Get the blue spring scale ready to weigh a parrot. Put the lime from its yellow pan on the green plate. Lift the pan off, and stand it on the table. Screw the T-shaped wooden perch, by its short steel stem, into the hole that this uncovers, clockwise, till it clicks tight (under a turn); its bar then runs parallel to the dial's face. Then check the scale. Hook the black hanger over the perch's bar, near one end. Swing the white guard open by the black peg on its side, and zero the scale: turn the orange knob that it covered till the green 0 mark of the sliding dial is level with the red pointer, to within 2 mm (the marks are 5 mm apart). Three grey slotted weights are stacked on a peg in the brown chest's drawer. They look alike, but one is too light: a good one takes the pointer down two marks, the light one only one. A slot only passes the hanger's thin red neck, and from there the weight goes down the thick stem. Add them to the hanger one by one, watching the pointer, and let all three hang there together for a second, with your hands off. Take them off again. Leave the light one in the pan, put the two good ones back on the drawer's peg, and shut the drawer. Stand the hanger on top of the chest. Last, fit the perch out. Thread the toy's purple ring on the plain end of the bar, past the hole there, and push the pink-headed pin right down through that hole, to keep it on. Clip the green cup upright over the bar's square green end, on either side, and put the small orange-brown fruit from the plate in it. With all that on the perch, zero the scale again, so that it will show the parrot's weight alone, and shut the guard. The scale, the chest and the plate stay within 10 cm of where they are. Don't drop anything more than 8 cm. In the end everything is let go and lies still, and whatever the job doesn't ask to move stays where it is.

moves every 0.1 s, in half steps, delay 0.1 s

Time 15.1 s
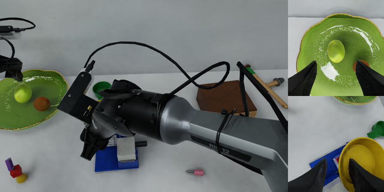C546 R468612331465583543541472587036 L403610373499592540600500504063

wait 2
R500500500500500500495
R500500500500500500495
R500500500500500500490
R502500501500500500490
R500500500500500500490
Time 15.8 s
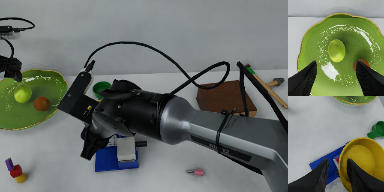C546 R468612331465583543541472587028 L403610373499592540600500504063

R500500500500500500490
R502500501500500500490
R502500501500500500490
R500500500500500500492
R503500499500500500493
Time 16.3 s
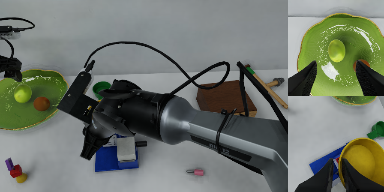C546 R468612331465583543541472587012 L403610373499592540600500504063

R503500499500500500495
R503502499500500500495
R501500498500500500495
hold
hold
